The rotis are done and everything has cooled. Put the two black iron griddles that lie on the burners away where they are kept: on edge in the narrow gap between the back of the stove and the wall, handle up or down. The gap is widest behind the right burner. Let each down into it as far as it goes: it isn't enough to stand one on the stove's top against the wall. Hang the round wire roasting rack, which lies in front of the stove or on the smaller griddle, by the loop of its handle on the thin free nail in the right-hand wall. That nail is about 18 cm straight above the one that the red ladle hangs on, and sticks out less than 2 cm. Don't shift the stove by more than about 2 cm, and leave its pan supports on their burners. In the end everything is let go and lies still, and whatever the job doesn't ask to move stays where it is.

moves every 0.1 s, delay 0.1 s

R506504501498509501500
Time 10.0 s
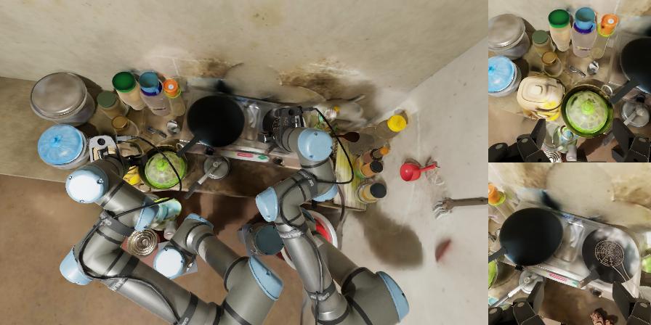C573 R544699334489587548598501520088 L419701306489587548598502519088

R512507502496517502500
R522514503493532503500
R528517504491540504500
R532520504489547505500
R533520505489547505500
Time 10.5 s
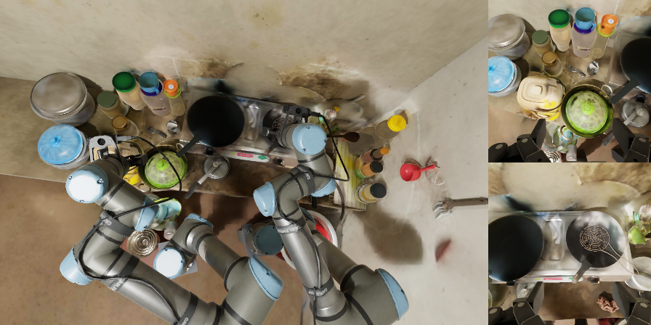C573 R552704335503591541598505480088 L419701306489587548598502519088

R532521505490547505500
R532522505491548505500
R532523504492548505500
R531524504493548505500
R531526504494547505493
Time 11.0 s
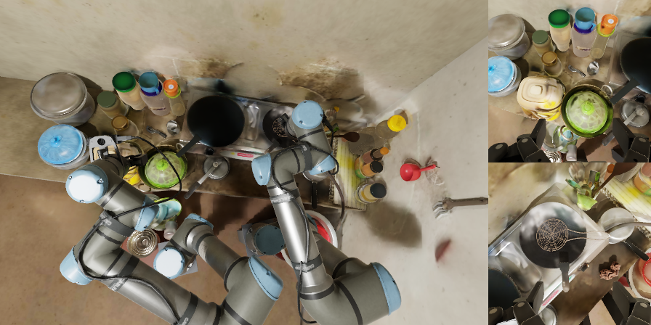C573 R567714337518597518557504418088 L419701306489587548598502519088

R531527504495548505493
R531528504497548505486
R531529504498548505492
R531530505499548504486
R531532505498548504493
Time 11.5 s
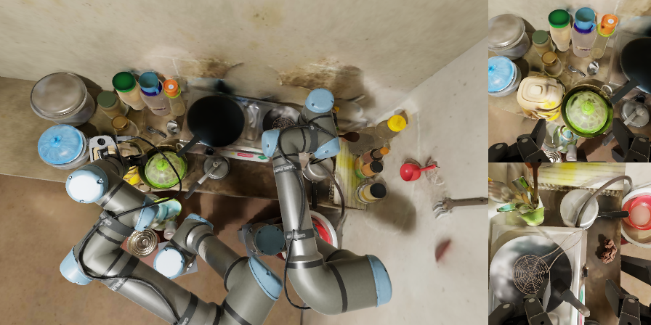C573 R581727339516599498485500401074 L419701306489587548598502519088

R530532505499549503486
R530532505499549504492
R525527504500540503489
R520522503499531503500
R510510502500515501500
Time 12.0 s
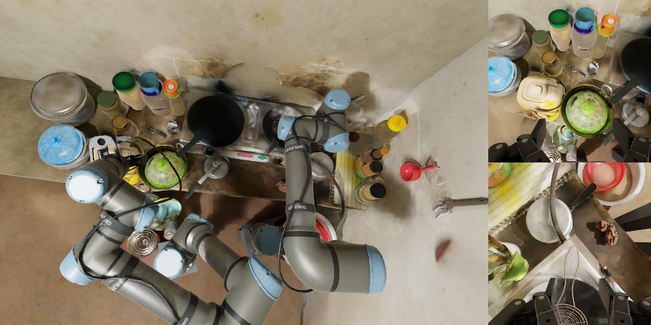C573 R594740340505599488424496435057 L419701306489587548598502519088

R504505501500507500500
hold
hold
hold
hold
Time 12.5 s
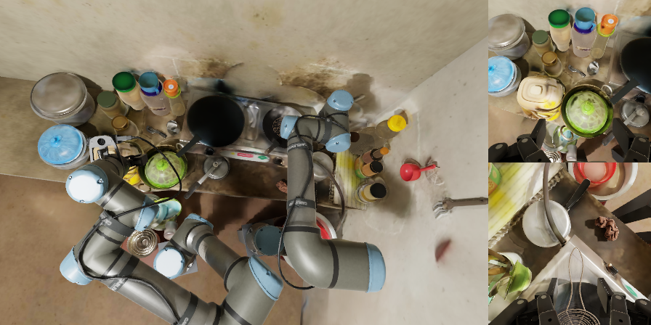C573 R595742341504599488418496442055 L419701306489587548598502519088

R500508499
R501517497499499501500
R502530495499499501490
R502538494499500501490
R502536495499500500490
R501530496
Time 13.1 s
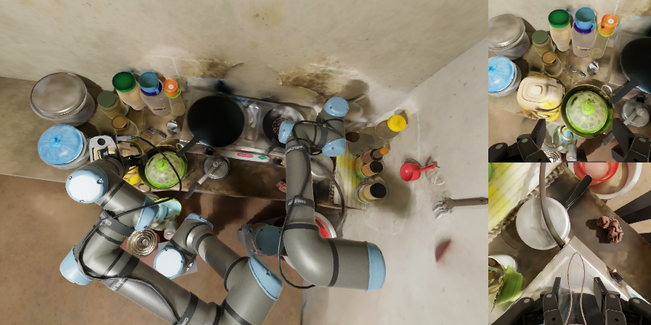C573 R596752339503599487419495442046 L419701306489587548598502519088

R501519497
R501515497
R501507499
R501504500
hold
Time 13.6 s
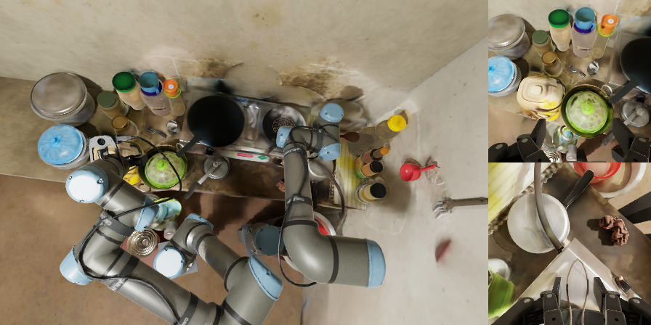C573 R596760338503599487419495441046 L419701306489587548598502519088

hold
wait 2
R500500500500500500460
R500500500500500500460
R500500500500500500460
R500500500500500500470
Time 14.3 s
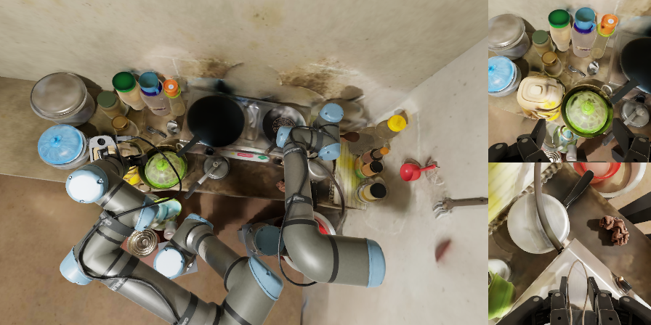C573 R596760338503599487419495442030 L419701306489587548598502519088

R500500500500500500471
R500500500500500500471
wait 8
R500488500 L506510504502505499500
R500475500 L512520509504510499500
R500453500 L523538516508520498490
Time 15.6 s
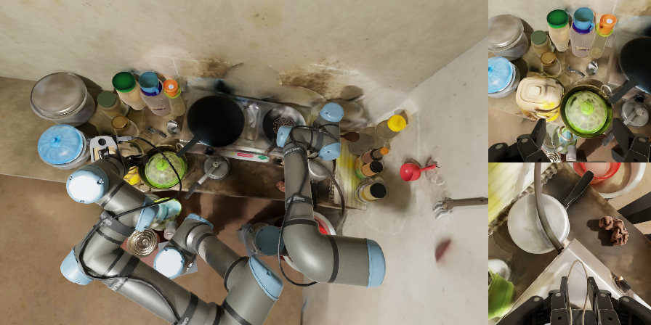C573 R596758338503599486419495442030 L420703307491587549599501515088

R500441500 L529548521510525497490
R505433498500496498490 L534555523512529496483
R510434496498492496490 L534555523512528497492
R520436492496484491490 L534555523512528497486
R525437490494480488490 L534556523511528497492
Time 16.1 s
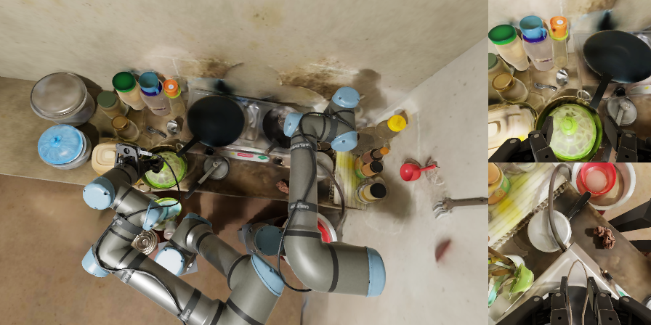C573 R599732337507599485423496437030 L433725316517577561597497476071

R534439486493473484490 L534555523511529496486
R538439485492470483490 L534555522511529497492
R542442482491469481490 L528545519510524497489
R542444481490471479490 L522536514507518498495
R544450476490475476490 L511518507504509499500
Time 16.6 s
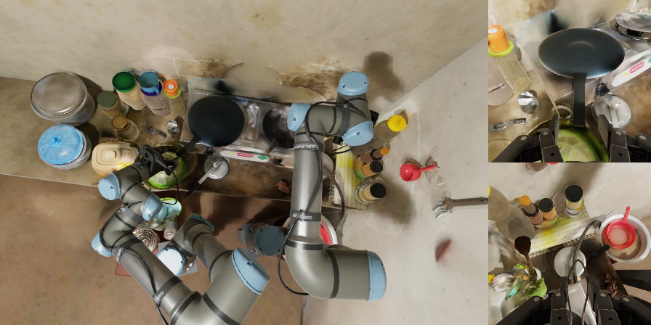C573 R615705331539590483456502410030 L447748326547566559579500438054

R545453473490478475490 L505508503501504499500
R547461465491485471490
R548466461491489469490
R550473454492495464490
R551476451492498463490
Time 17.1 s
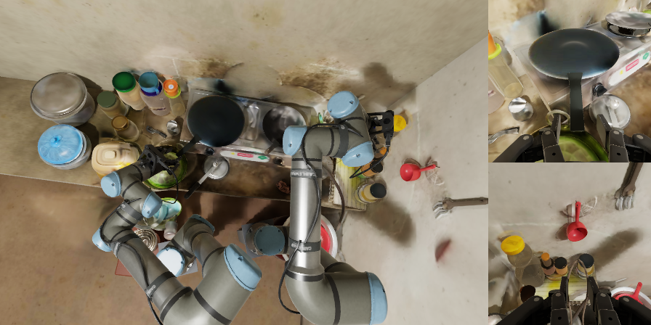C573 R636686316578561486482501402030 L449752327551564558575500434052

R541482459495500468490
R532486468496499476490
R516493483498500488490
R507498492499500495490
hold
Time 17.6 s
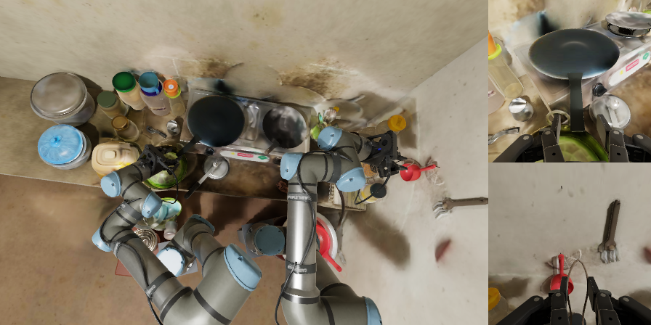C573 R651679302595526484484500401030 L449752327551564558575500434052

hold
hold
hold
R505494500
R511488500
R522476501
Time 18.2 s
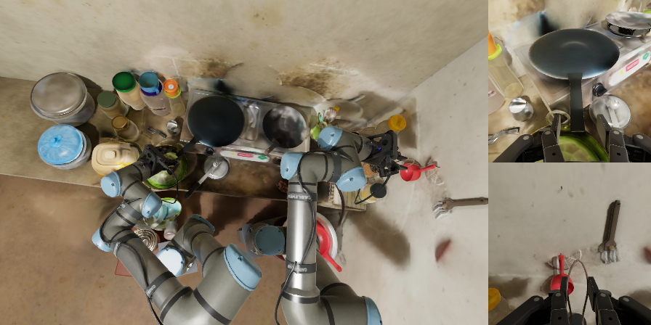C573 R652678302595526484484500401030 L449752327551564558575501434052

R528469502
R533464503
R533465502
R533466502
R532466502
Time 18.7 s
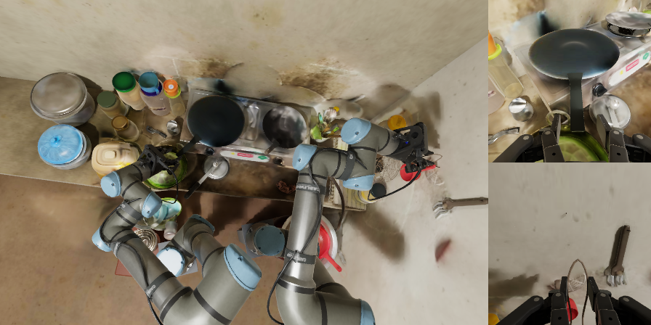C573 R665664303595526484484500401030 L449751327551564558575501434052

R532465503
R532465503
R533466503
R533466502
R527472502
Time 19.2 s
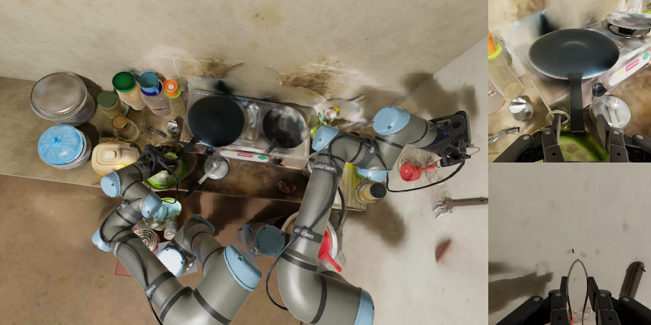C573 R680649304595526484484500401030 L449751327551564558575501434052

R521478501
R511489501
R505495500
hold
hold
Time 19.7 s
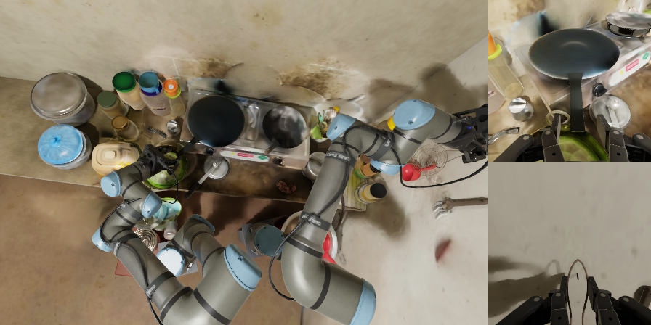C573 R686642305595526484484500401030 L449751327551564558575500434052

R502501499
R505504498
R509508497
R511512497
R512513497
R513513497
R513510497
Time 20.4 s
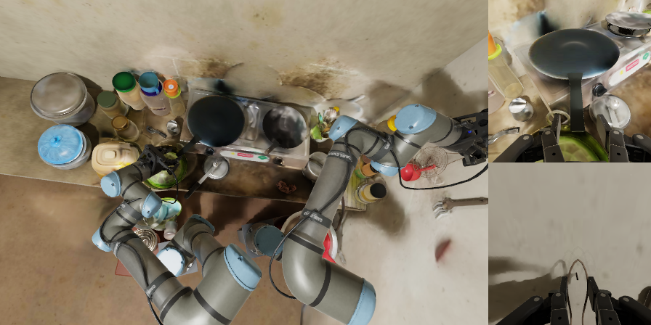C573 R690646303595526485484500401030 L449751327551564558575500434052

R513507497
R512505498
R511505499
R507507500
R503510500
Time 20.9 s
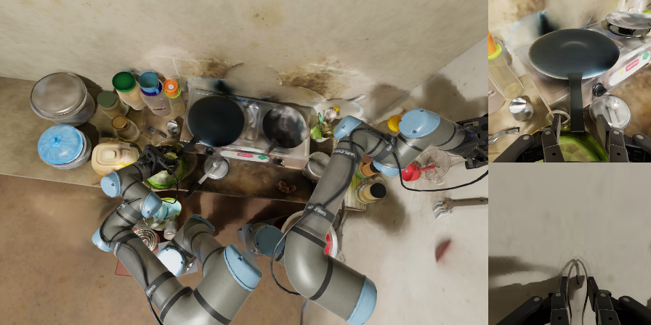C573 R695649302595526484484500401030 L449751327551564558575500434052

R501513500
R501514500
R500511499
R500509499
R500505499
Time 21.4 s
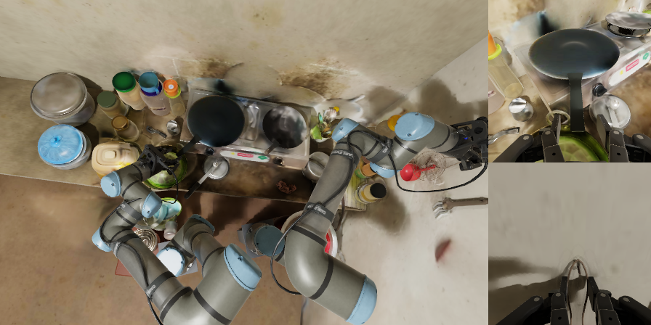C573 R696654303595526484484500401030 L449751327551564558575500434052

hold
hold
hold
R500500500500500500521 L504505504
R500500500500500500521 L508509508
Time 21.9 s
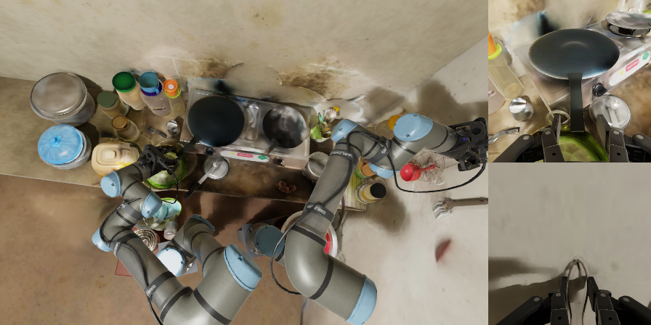C573 R696655302595526484484500401030 L449752327551564558575501434052

R500499500500500500521 L515518515
R500499500500500500514 L518522519
L518522518500500500494
L514518514500500500494
L509512509500500500490
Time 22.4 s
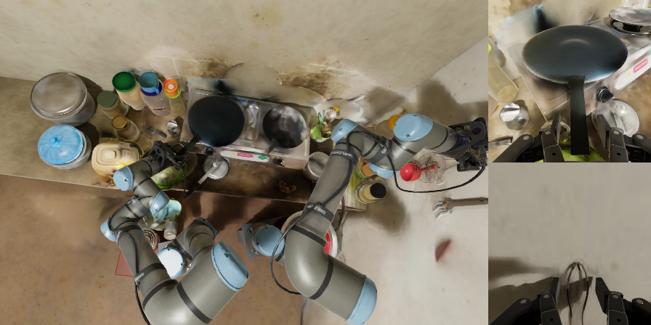C573 R696655302595526484484500401051 L456759334551564558575501434050

L507510507500500500495
L504505503
L502503501
hold
hold
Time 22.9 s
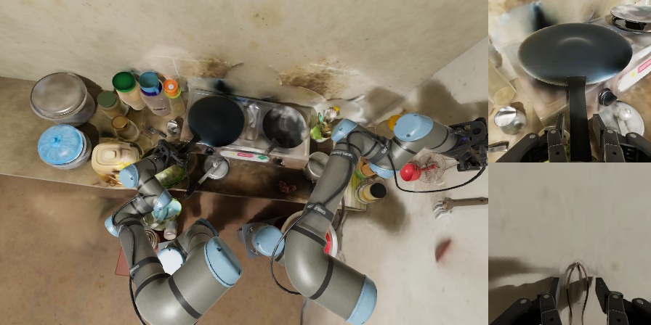C573 R696654302595526484484500401051 L458762337550564558575501434042

R492498501 L500501499500500500460
R484496503 L500501499500500500460
R467494507 L500501499500500500460
R458495511 L500500500500500500470
R448503520 L500500500500500500470
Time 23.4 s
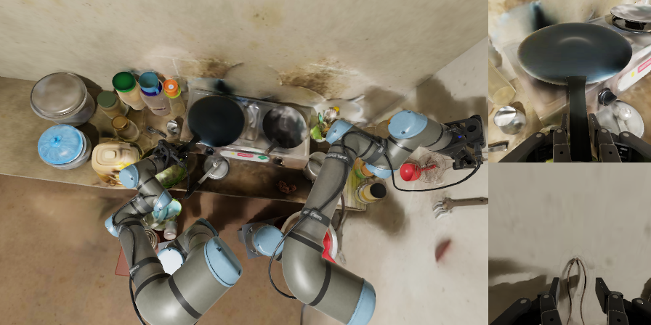C573 R689653304595526484484500401051 L458762337551564558575501434031

R445511527 L500500500500500500470
R445521531500496500500
R448525529499492500500
R456532524498482501500
R461537521497476502500
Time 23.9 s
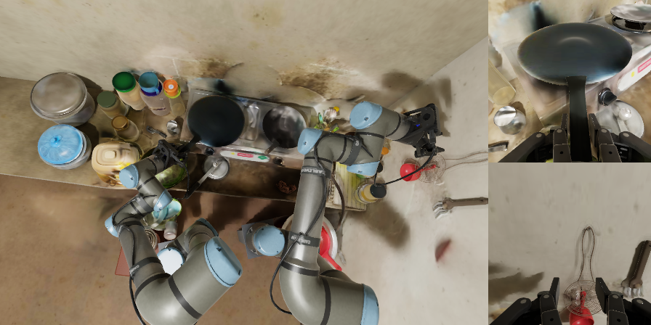C573 R665659315596526490490499400051 L458762337551564558575501434031

R467543516497468503500
R469545515496465503500
R472548512496461502500
R473549511495459502500
R475550508495458503500
